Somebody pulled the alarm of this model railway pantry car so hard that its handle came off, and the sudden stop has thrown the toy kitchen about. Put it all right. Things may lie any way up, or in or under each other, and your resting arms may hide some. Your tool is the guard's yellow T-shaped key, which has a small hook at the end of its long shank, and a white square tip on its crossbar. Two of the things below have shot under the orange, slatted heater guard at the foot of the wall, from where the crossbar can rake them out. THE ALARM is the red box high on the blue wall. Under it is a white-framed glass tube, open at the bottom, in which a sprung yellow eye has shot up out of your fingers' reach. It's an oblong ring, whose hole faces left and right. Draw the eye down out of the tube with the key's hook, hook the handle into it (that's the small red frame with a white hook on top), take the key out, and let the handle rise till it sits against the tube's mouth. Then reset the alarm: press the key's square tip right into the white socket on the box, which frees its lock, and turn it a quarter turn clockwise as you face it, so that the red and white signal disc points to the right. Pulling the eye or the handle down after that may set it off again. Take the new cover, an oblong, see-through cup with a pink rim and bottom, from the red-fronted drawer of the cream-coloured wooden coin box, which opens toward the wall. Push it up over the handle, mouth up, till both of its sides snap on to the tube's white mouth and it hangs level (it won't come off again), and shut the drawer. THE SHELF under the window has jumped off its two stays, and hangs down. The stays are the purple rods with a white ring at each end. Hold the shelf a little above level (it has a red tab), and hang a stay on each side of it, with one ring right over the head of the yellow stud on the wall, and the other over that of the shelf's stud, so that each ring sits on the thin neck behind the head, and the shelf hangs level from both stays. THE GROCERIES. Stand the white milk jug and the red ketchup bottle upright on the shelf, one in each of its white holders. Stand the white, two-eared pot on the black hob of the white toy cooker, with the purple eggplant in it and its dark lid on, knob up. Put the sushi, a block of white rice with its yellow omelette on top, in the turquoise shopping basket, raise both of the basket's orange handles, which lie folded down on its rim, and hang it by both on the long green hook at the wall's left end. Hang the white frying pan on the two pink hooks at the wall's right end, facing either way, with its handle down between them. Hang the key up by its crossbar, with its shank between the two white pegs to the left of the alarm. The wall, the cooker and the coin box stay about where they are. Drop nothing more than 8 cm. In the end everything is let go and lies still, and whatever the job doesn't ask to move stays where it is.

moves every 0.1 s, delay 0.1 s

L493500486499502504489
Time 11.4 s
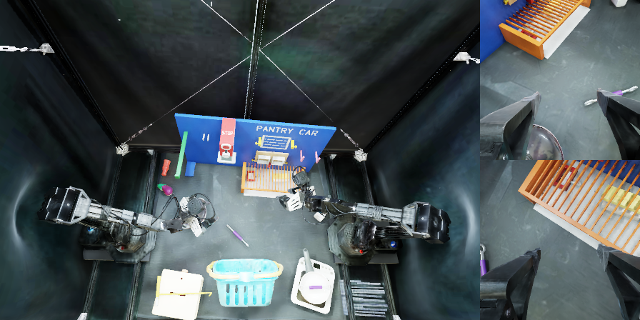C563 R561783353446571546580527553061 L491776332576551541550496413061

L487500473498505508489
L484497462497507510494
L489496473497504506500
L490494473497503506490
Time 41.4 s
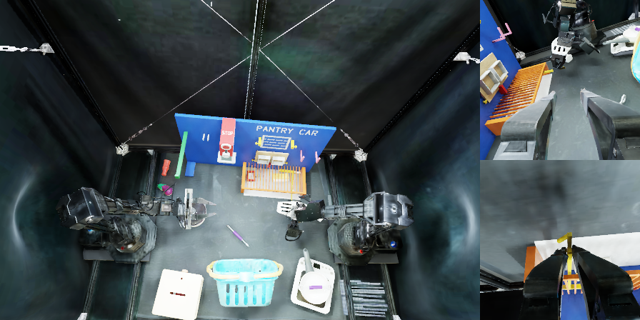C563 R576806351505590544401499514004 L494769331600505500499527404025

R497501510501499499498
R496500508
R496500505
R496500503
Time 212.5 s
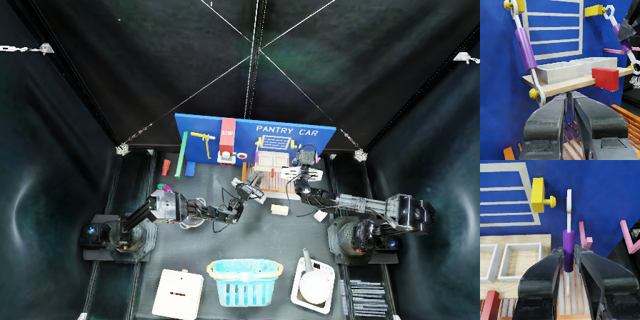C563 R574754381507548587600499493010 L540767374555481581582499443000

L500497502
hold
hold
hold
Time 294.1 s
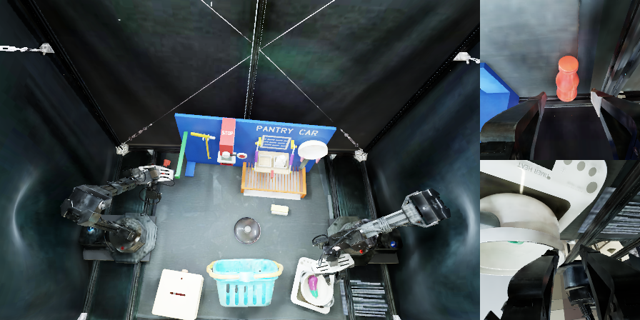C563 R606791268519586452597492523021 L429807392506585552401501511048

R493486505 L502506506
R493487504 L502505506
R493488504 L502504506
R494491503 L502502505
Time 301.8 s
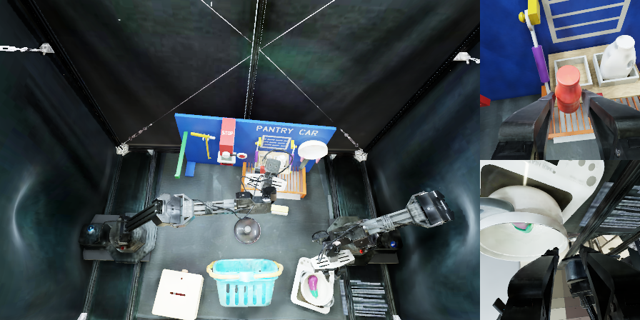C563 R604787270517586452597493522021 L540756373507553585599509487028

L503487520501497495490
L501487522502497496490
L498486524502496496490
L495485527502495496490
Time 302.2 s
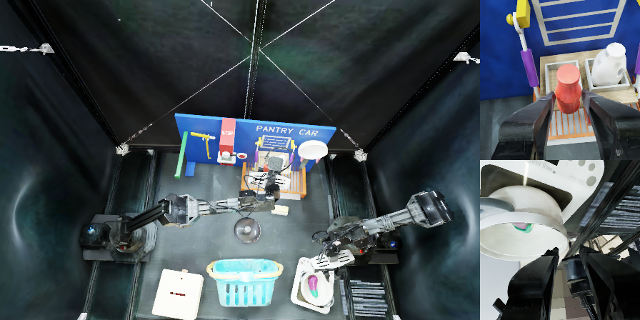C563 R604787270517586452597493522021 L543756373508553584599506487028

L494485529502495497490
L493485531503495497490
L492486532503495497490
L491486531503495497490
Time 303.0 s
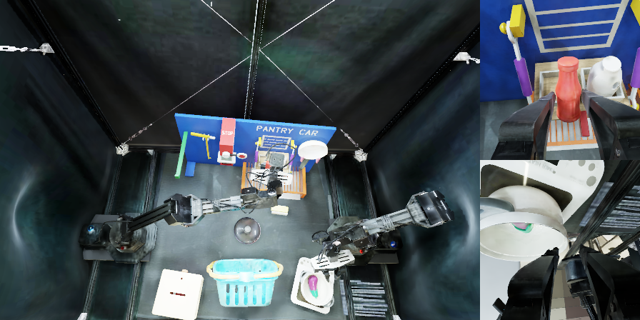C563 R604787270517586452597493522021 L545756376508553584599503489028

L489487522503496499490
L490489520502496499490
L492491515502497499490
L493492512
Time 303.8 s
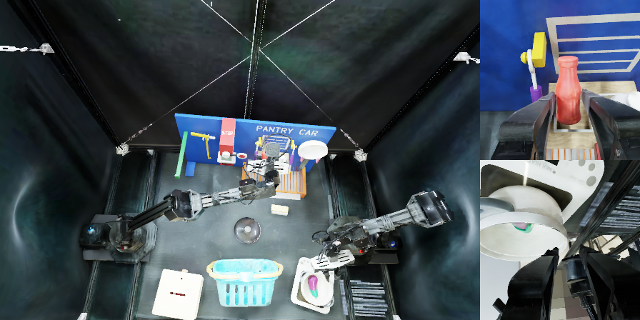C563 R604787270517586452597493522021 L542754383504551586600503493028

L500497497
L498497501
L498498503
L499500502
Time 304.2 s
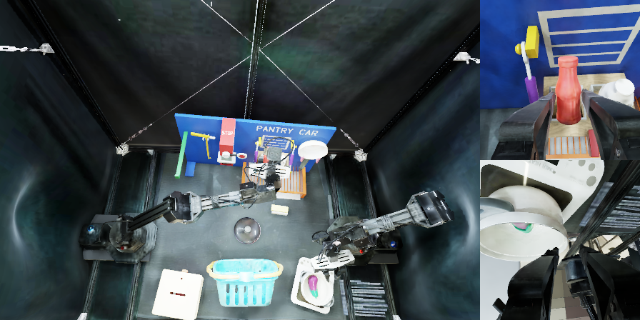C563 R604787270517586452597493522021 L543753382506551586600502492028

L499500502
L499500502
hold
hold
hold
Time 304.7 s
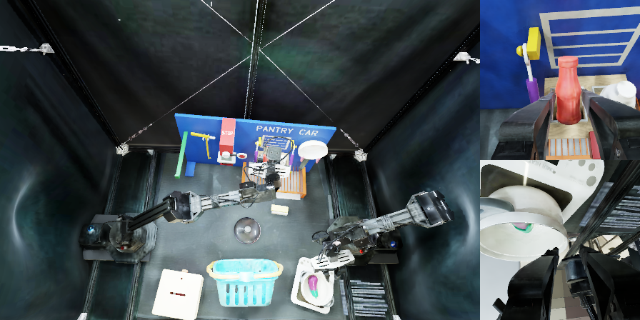C563 R604787270517586452597493522021 L543753382505551586600502493028

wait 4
L501506500
L501511501
L501513501499500500490
L500511501
L499510502
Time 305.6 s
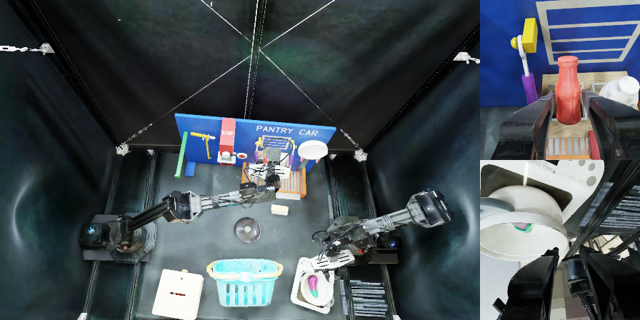C563 R604787270517586452597493522021 L543756382505552585600501493028

L500510502
L500508502
L500509500
L500511499
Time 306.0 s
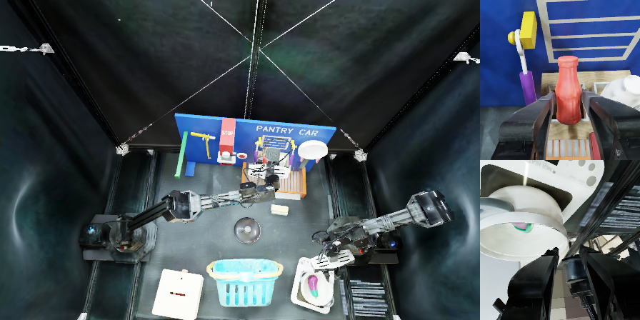C563 R604787270517586452597493522021 L543758383505552585600500493028

L500511499
L501510498
L501509498499500501514
L501509498499500501511
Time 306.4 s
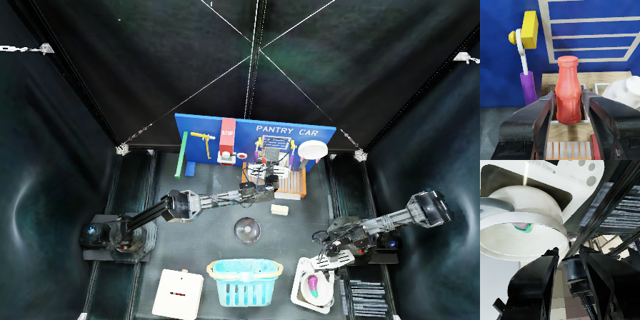C563 R604787270517586452597493522021 L543758383506551586600500494028

L501509498499500501509
L501507498
L501507499
L500506500
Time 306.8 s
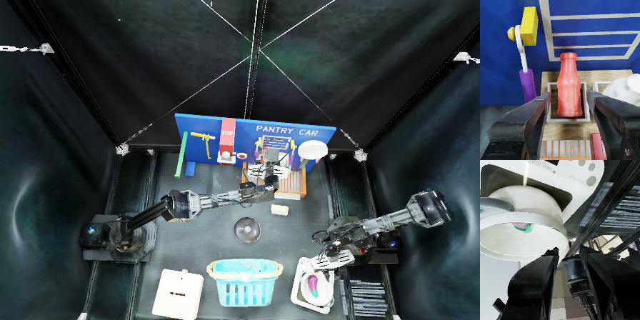C563 R604787270517586452597493522021 L543759383506552585600499494038

L500505500
L500504500
L501503500
hold
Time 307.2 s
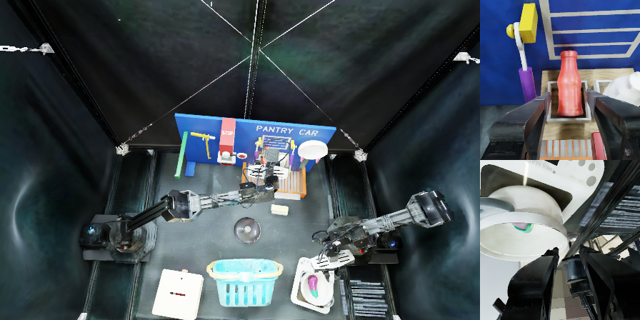C563 R604787270517586452597493522021 L542760383505552585600500494038

hold
hold
hold
L501499504498500500500
L503498507496500500500
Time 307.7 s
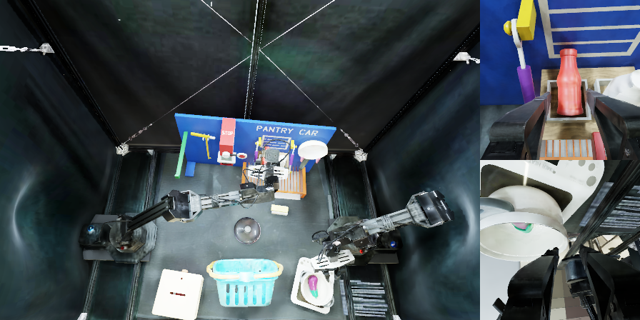C563 R604787270517586452597493522021 L543761383505553585600500493038

L503497509496500500500
L501497512496499500500
L500497510497499499500
L500497508497499499500
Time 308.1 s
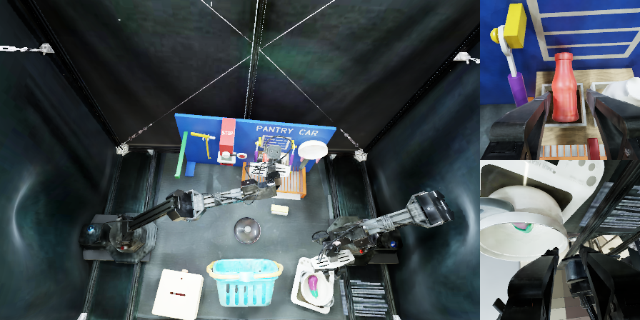C563 R604787270517586452597493522021 L544761386505557582600501494038

L500496505
L500496502
L499496502
L499496502
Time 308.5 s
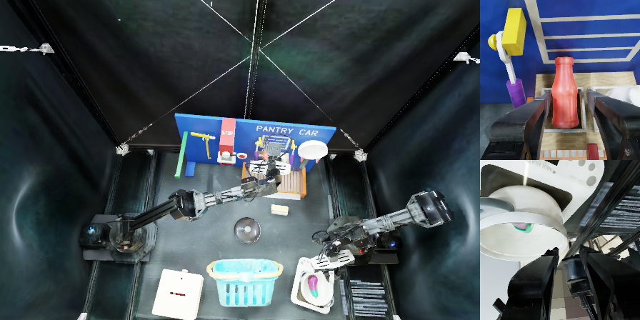C563 R604787270517586452597493522021 L544761386505558581600500494038

L499496502500500500462
L499496502500500500462
L499496502501500500472
L500499501500500500472
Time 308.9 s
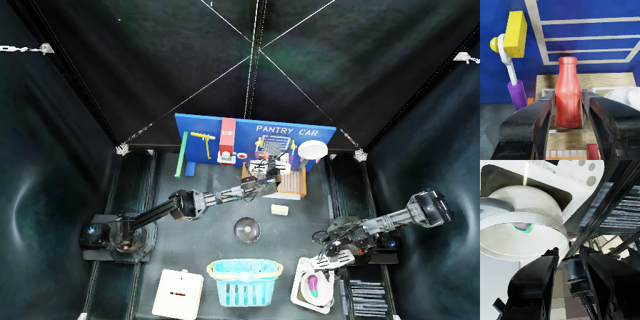C563 R604787270517586452597493522021 L544760387505558581600500494028

L500499501500500500472
L499495501508500499490
L500492500515500499490
L500486499520501498490
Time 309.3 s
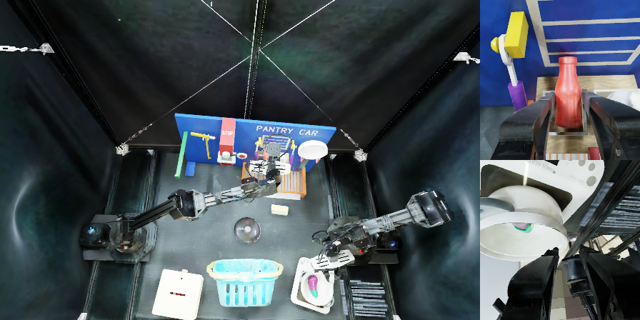C563 R604787270517586452597493522021 L544760387505552586600500494028

L499483497522501498490
L499482496523501498490
L499481494523501498490
L500482492522501499490
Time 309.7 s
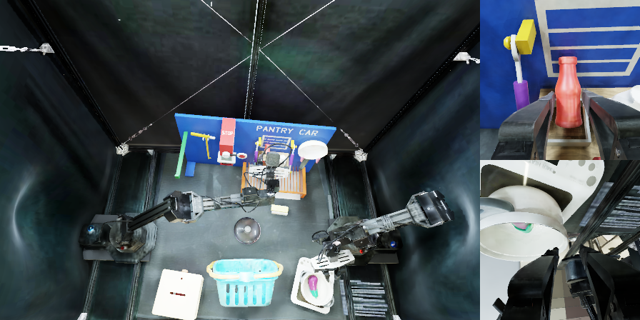C563 R604787270517586452597493522021 L544758388504531595600500495028

L500484491521501499490
L500486493514501499490
L500491494507501499490
L500495495
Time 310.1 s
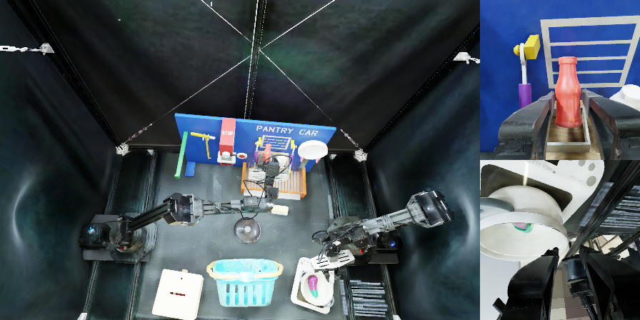C563 R604787270517586452597493522021 L544755387505511599600500494028

L500496496
L500496496
L500495496
L500496496
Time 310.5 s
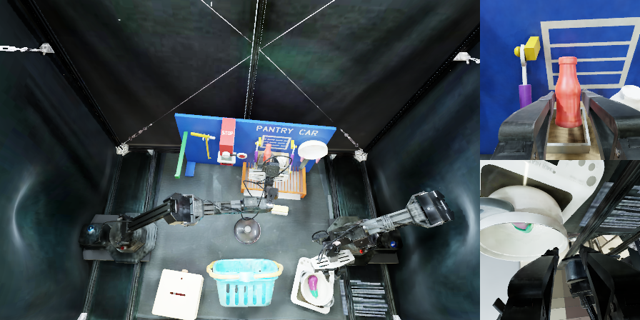C563 R604787270517586452597493522021 L544755387506509599600500494028

L500496497
L499496498
L499497499
L499498500
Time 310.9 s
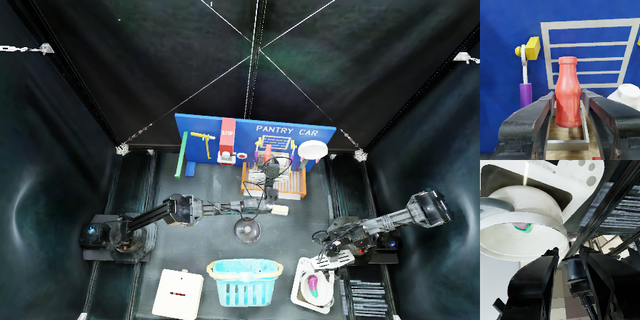C563 R604787270517586452597493522021 L544754386506509599600500494028

hold
hold
L500503499508500499506
L499505498515500498500
L499510497514500500500
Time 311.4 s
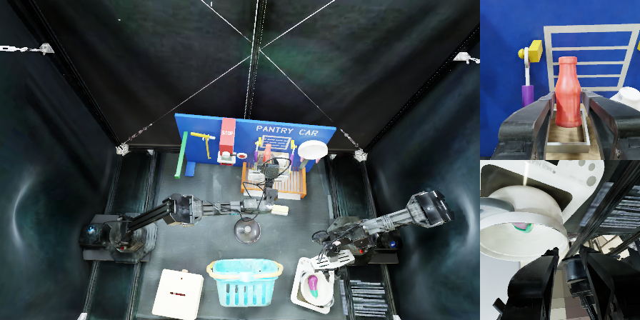C563 R604787270517586452597493522021 L543753386506503600600497494028

L500516496510500502500
L501518494504500503500
L501517493500500503500
L502514492498500503500
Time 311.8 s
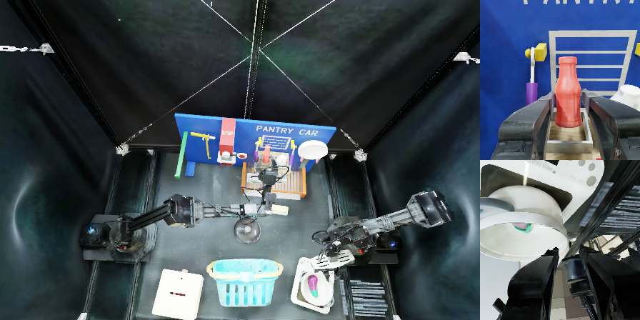C563 R604787270517586452597493522021 L543753384506492600600497494028

L501514492497500503500
L501514493497500503500
L500512493496500503500
L499509496497499502500
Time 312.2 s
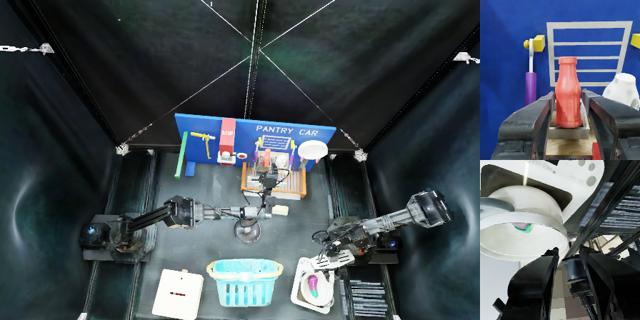C563 R604787270517586452597493522021 L543755382506495600600498493028

L499506498
L500506498
L501506498
L501506498
L501506498
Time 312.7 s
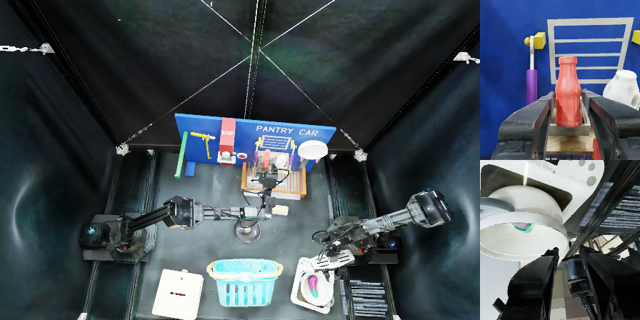C563 R604787270517586452597493522021 L543756381506496600600498494028

L501506498
L501505499
L501506499
L501505499
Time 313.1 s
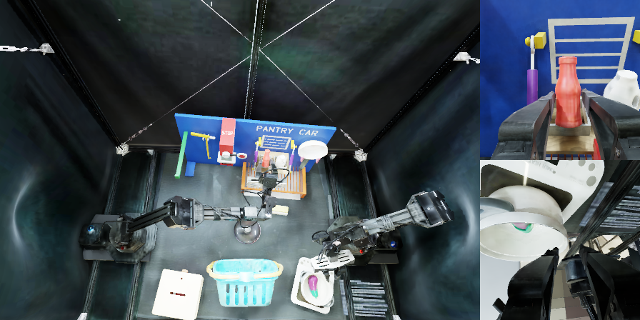C563 R604787270517586452597493522021 L543756382506497600600498494028

L501505499
L501505499
L501505499
L501505499
L502497501
L503489504
L506476508
L508466514
L507463520
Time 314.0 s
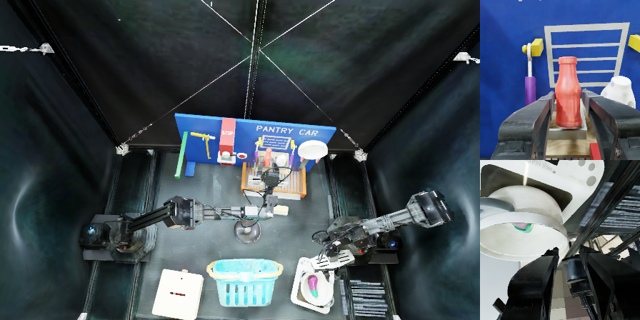C563 R604787270517586452597493522021 L545750381507499600600500493028

L506463524
L502476525501499499500
L499487524500499499500
L499496520498499500500
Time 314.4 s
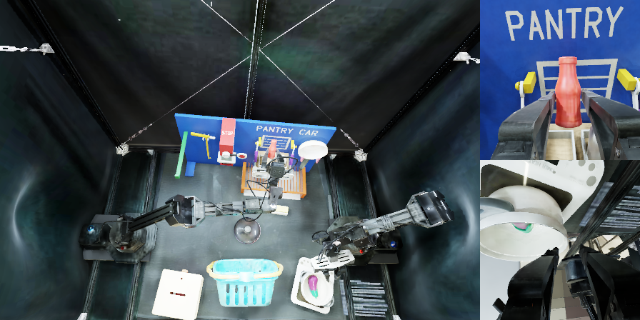C563 R604787270517586452597493522021 L547742386507499600600500493028

L499499517496499500500
L498499515495500499500
L497500515496499499500
L497498516496499499500
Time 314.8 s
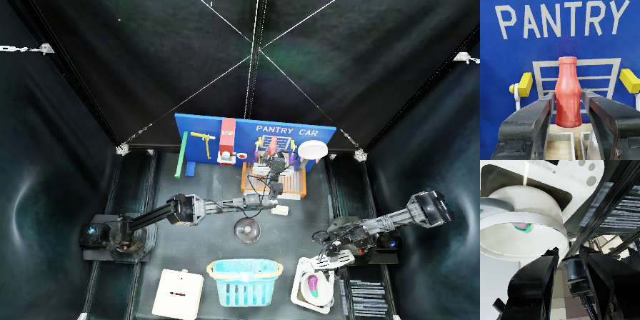C563 R604787270517586452597493522021 L548744389508507599600500492028

L497497515497499499500
L497498514
L497498513499499500500
L496497513
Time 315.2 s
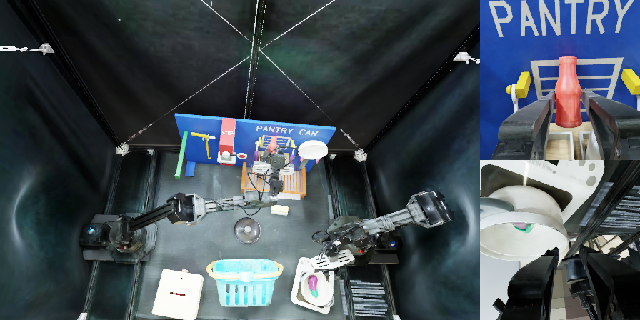C563 R604787270517586452597493522021 L548745389508512599600499492028

L496497513
L494496508
L493497502503498499500
L491502495505498499500
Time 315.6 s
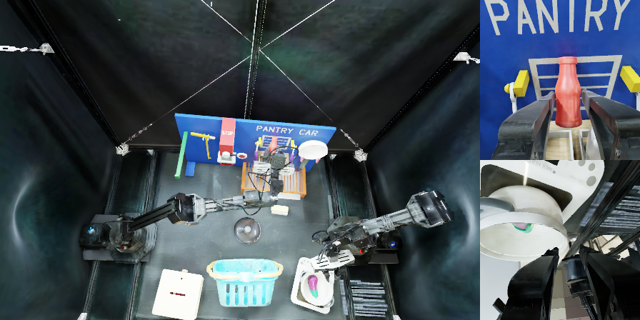C563 R604787270517586452597493522021 L548746389508513599600500492028

L490501490506499498500
L491496488506500498500
L493494490505500498500
L492494495505499498500
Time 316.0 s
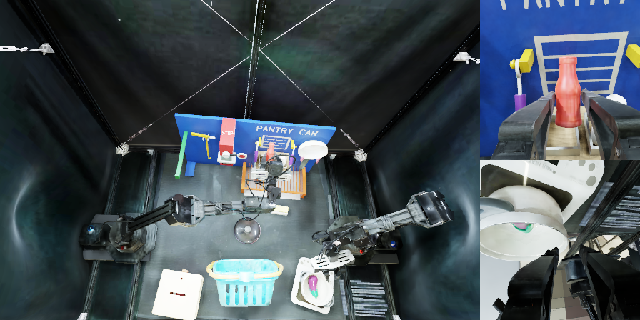C563 R604787270517586452597493522021 L546751384507509599600501493028

L492494498505499498500
L493493500505499498500
L494492499504500498500
L494492499504500498500
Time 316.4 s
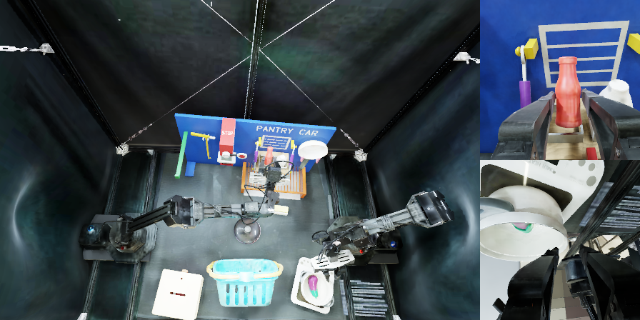C563 R604787270517586452597493522021 L545754382507506600600501493028

L494492499504500498500
L495490500504500498500
L496489503503500498500
L497487504502500498500
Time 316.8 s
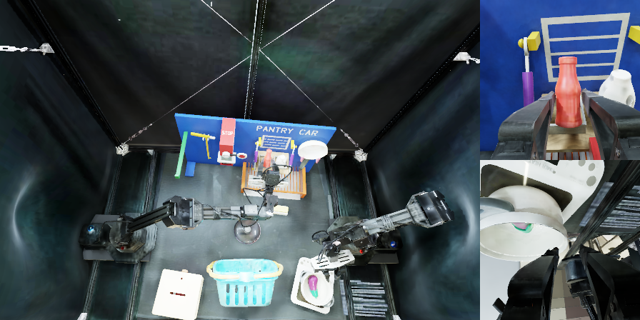C563 R604787270517586452597493522021 L544755381507504600600502493028

L497486504502500497500
L497487504502500497500
L497487504502500497500
L498490504
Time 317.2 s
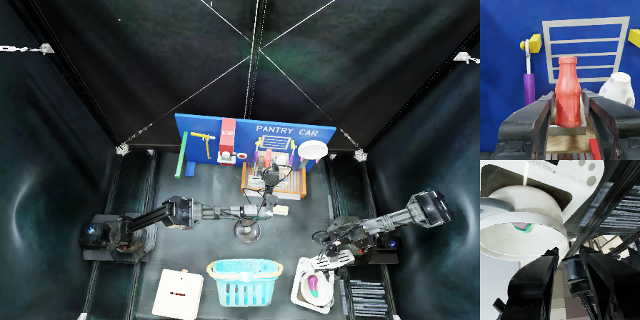C563 R604787270517586452597493522021 L543753381507503600600500493028

L498494504
L498497503
L498499503
L499501503
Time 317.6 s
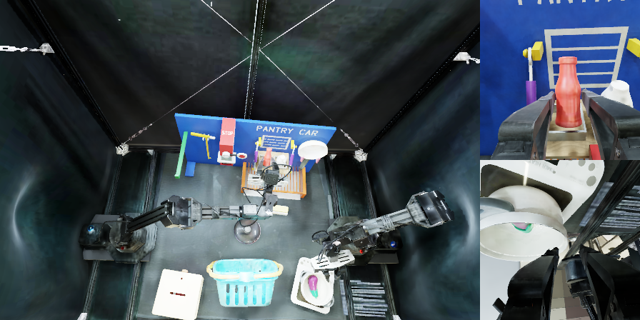C563 R604787270517586452597493522021 L543752381507502600600499493028

hold
hold
hold
hold
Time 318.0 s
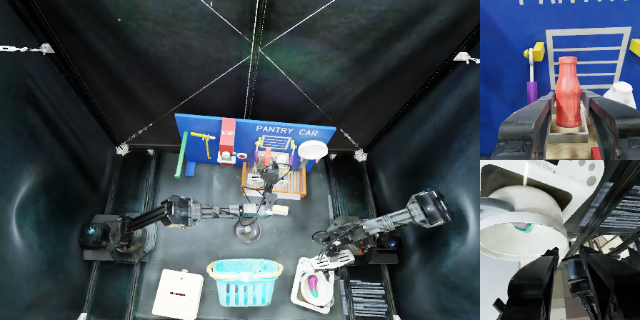C563 R604787270517586452597493522021 L543752382507502600600499493028

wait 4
L506486506502500500508
L511473512504500500500
L512471519505499500500
L512478522504499501500
L508490516
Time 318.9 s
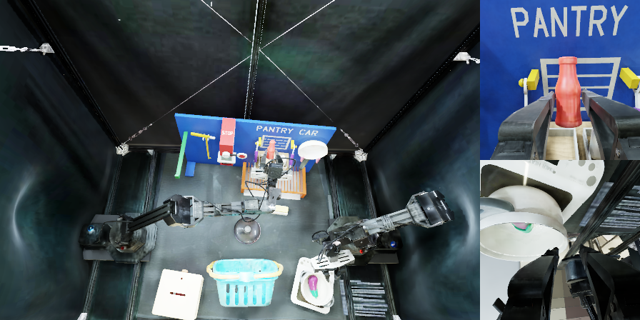C563 R604787270517586452597493522021 L547741387507498600600498493028

L505499508
L503504501
L503505500
L503505500
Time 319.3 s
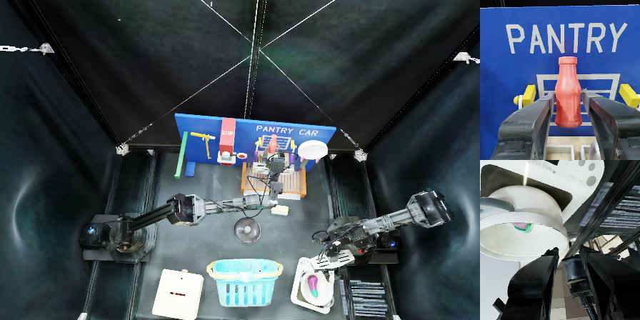C563 R604787270517586452597493522021 L547739389506497600600498493028

L502505500
L501503499
hold
hold
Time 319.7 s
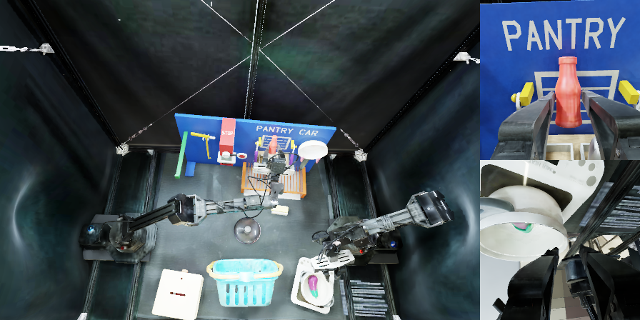C563 R604787270517586452597493522021 L548740389507497600600499493028

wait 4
L499501503
L498502506499499500500
L498503506
L497503508498499500500
L496501510
L496500509498498500500
L495499510
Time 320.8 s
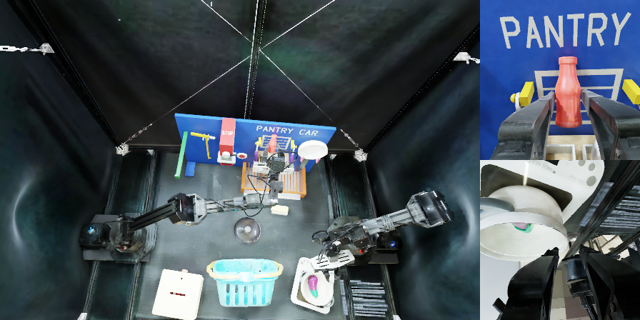C563 R604787270517586452597493522022 L547742391506499600600500494028

L495500511498498499500
L495501511498498499500
L494501513497498500500
L493501516496498500500
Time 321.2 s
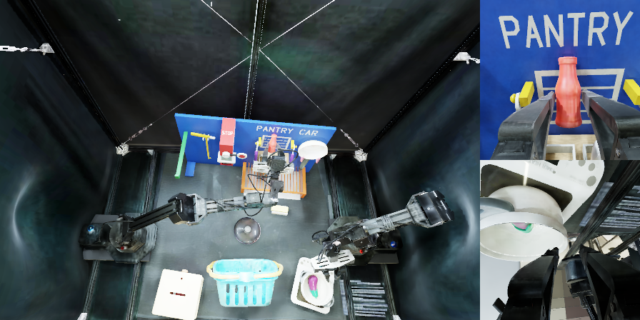C563 R604787270517586452597493522022 L547742391506501600600500494028

L493501516497498499500
L492501517497497499500
L492500518497497499500
L492499517498497499500
